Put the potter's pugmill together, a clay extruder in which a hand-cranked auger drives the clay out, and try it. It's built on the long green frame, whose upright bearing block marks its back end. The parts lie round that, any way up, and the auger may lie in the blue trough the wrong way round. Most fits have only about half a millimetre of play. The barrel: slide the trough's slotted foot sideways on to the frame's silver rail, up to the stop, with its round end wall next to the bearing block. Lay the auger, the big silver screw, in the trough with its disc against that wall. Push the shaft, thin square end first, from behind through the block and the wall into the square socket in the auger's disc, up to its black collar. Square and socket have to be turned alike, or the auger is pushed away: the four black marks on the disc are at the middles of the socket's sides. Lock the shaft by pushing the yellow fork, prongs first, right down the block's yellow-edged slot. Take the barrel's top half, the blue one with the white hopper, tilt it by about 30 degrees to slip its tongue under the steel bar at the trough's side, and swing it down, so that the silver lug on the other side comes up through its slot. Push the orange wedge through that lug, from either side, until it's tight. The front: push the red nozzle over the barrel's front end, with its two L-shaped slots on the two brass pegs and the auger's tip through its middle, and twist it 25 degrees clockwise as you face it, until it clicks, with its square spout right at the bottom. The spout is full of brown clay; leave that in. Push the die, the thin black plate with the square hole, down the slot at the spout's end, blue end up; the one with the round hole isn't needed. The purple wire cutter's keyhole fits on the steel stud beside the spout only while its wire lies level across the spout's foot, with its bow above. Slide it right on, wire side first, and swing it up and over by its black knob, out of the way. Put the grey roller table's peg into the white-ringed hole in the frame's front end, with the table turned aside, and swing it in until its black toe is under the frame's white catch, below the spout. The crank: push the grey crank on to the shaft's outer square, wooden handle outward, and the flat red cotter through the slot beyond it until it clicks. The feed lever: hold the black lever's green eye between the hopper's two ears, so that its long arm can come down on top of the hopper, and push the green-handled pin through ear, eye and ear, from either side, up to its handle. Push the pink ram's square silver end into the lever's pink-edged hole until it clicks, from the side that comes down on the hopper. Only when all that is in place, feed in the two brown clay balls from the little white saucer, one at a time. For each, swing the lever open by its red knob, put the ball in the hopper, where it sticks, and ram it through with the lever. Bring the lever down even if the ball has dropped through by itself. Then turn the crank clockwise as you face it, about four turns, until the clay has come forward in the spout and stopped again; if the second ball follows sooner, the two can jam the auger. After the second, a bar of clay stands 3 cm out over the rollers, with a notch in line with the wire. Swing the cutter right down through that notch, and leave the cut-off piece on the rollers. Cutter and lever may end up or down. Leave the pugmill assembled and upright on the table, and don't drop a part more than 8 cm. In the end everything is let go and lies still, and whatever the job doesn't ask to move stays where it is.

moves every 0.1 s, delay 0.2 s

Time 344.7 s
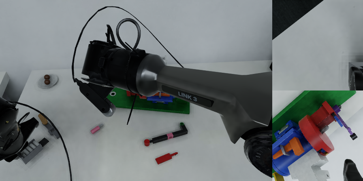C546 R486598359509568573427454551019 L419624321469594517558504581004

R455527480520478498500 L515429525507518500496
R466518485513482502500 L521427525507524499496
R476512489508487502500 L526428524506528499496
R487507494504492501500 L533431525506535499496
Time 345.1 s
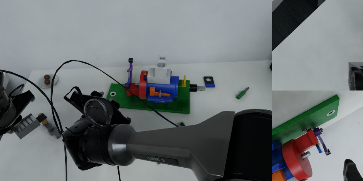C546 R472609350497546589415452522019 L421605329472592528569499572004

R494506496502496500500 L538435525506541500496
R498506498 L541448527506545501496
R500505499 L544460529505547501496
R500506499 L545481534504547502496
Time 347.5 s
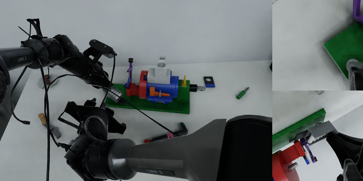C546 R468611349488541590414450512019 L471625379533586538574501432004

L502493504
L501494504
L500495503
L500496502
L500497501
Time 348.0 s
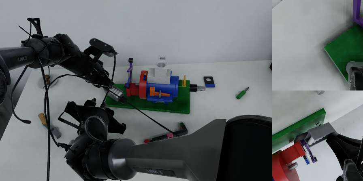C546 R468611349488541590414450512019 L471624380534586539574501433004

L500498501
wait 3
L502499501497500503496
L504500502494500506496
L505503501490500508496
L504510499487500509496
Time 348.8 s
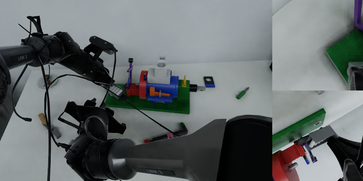C546 R468611349488541590414450512019 L472622381533586540575502434004

L503511497489499506496
L502510496493499504496
L501509496496499502496
L500508497
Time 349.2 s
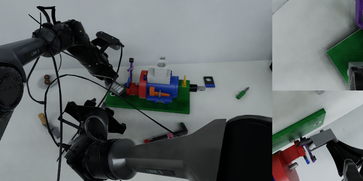C546 R468611349488541590414450512019 L473622382525591531574502433004

L500508497
L500508497
L500507497
L500504498
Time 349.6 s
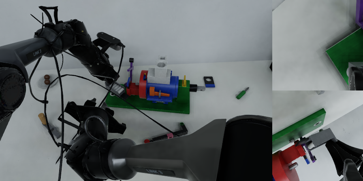C546 R468611349488541590414450512019 L473622382524592530575502434004

L499502499
L499501499
hold
hold
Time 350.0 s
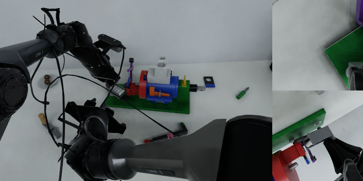C546 R468611349488541590414450512019 L473624381524593529575501434004

hold
L499502500
L499504499499500501496
L499505500
L500506500
L501505500
L501504500
L501502500
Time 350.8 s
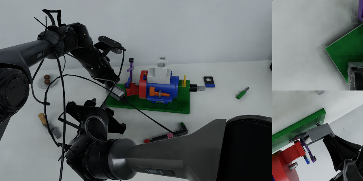C546 R468611349488541590414450512019 L473625381523593528575501434004

hold
hold
hold
hold
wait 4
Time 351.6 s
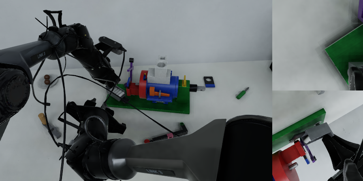C546 R468611349488541590414450512019 L473626381523593528575502434004

hold
hold
hold
hold
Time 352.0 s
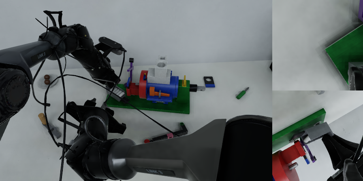C546 R468611349488541590414450512019 L473626381523593528575502434004

L500502500
L500504500
L500505500
L500506500
L500505500
L501503500
L501502499
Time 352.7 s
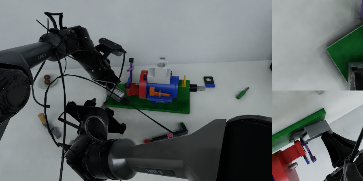C546 R468611349488541590414450512019 L473627381523593529575502434004

L501502500
L500502500
L500502500
L501502499
L500502500
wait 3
L500501500500495500496
L499501500500490500496
L499501500501486500496
L500501500502485501496
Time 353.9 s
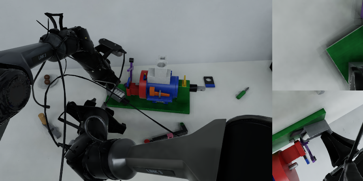C546 R468611349488541590414450512019 L473627381523593529576501435004

L500500500501485501496
L500500500501485501496
L500501500501485500496
L499500500501485500496
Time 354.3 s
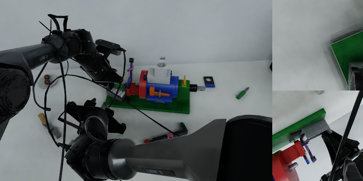C546 R468611349488541590414450512019 L472628381518593532586501449004

L500500500501485500496
L500500499501485501496
L500500499501484501496
L500500499501484501496
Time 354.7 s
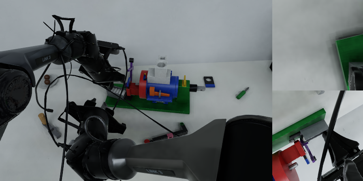C546 R468611349488541590414450512019 L472628381512593534593501464004

L500500499501485501496
L500500499501485500496
L500500500501490500496
L500500500501494501496
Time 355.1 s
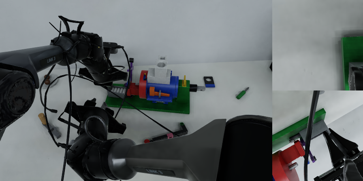C546 R468611349488541590414450512019 L471628380505593536598502481004

L501500501501497500496
L501500501501497500496
hold
L501500501501497500496
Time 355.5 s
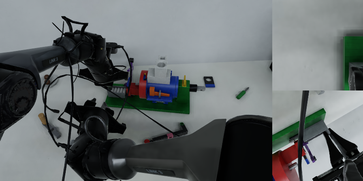C546 R468611349488541590414450512019 L471628380503593537599503485004

hold
hold
hold
hold
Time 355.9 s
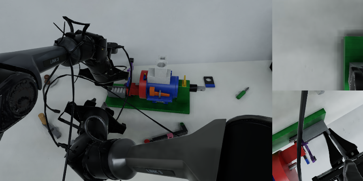C546 R468611349488541590414450512019 L471627380501593537599504486004

hold
hold
L500500500
L500500500500500500496
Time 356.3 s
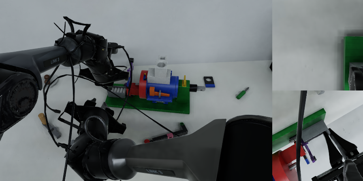C546 R468611349488541590414450512019 L471627380501593537599504487004

L500500500500500500514
L500500500500500500508
L500500499500502501505
L498498497499505503500
L498498497499505503500
L498498497499505503500
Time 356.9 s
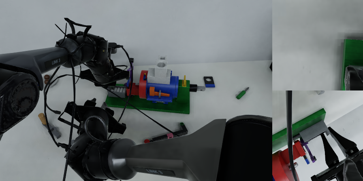C546 R468611349488541590414450512019 L471628381501592538600502492013

L498493495499503502500
L498488493
L499480491
L499472491
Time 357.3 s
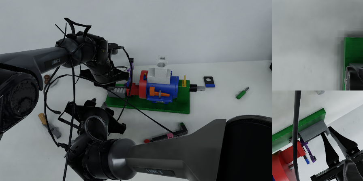C546 R468611349488541590414450512019 L471628380501593537599504488013

L500477494
L500485497
L500493499
L500496500
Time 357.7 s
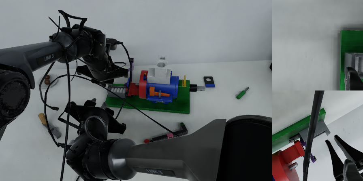C546 R468611349488541590414450512019 L471622378501593537599504487013

L500496500
L500495500
L500496500
L500496500
L500498500
hold
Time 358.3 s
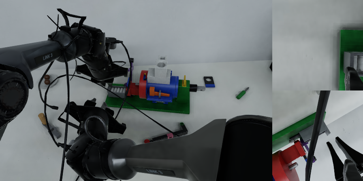C546 R468611349488541590414450512019 L471621377501593537599504487013

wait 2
R498504499497502506500 L492493501500499501500
R497507498493504512500 L483486503501497501500
R492511495487508524500 L461487506500493501500
R487514493483512533500 L441492510500490502500
